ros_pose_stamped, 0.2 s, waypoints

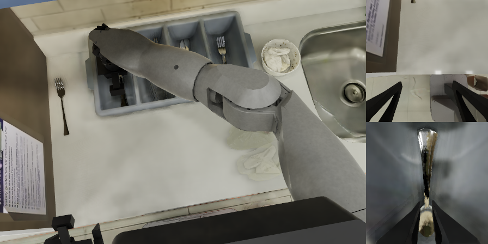R 654 166 40, 2 -1 -100, -1 100 -1, 21. L 186 303 110, 57 -1 -82, 1 -100 1, 89. Camera 177 33 991, 29 -5 -96, -16 -99 0
right_pose: {position: {x: 0.6540, y: 0.1658, z: 0.0397}, orientation: {x: -0.005, y: 1.000, z: -0.006, w: 0.010}}
right_gripper: {position: 0.0210}
left_pose: {position: {x: 0.1861, y: 0.3031, z: 0.1096}, orientation: {x: 0.955, y: 0.004, z: 0.298, w: 0.004}}
left_gripper: {position: 0.0894}

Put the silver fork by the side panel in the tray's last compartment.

right_pose: {position: {x: 0.6511, y: 0.1685, z: 0.0800}, orientation: {x: -0.005, y: 1.000, z: -0.011, w: 0.001}}
right_gripper: {position: 0.0217}
left_pose: {position: {x: 0.1861, y: 0.3031, z: 0.1095}, orientation: {x: 0.955, y: 0.004, z: 0.298, w: 0.004}}
